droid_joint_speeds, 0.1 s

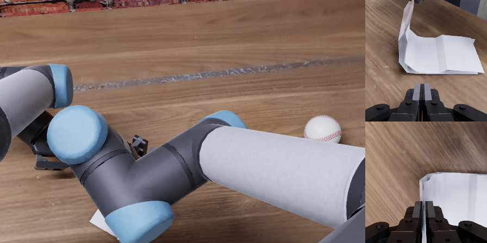R joints -153 -73 116 -142 -108 155, 456 50 95, 26 -22 -94, -73 60 -34, 4. L joints -186 -47 88 -86 -136 144, 528 148 37, -56 -67 -48, -77 64 1, 1. Camera 9 32 888, 57 -9 -81, -16 -99 0

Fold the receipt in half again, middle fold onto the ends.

[0.55, 0.43, 0.06, -0.39, -1.01, 0.48, 1.00, 0.15, 0.14, -0.29, 0.59, -0.03, 0.41, 1.00]
